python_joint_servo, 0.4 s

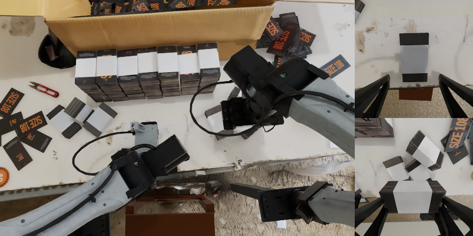R joints 31 90 67 -67 0 31, 229 -174 112, -1 0 -100, -1 -100 0, 89. L joints -62 92 50 -42 -13 -60, 164 80 43, 25 0 -97, -2 -100 -1, 97. Camera 115 10 707, 22 -2 -97, -11 -99 0
right.servo_j([0.539, 1.572, 1.166, -1.175, -0.002, 0.548])
right.gripper.move(0.089)
left.servo_j([-1.081, 1.597, 0.879, -0.731, -0.224, -1.045])
left.gripper.move(0.097)

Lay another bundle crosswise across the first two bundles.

right.servo_j([0.695, 1.604, 1.280, -1.252, -0.002, 0.298])
right.gripper.move(0.075)
left.servo_j([-0.928, 1.309, 0.776, -0.763, -0.201, -0.672])
left.gripper.move(0.098)
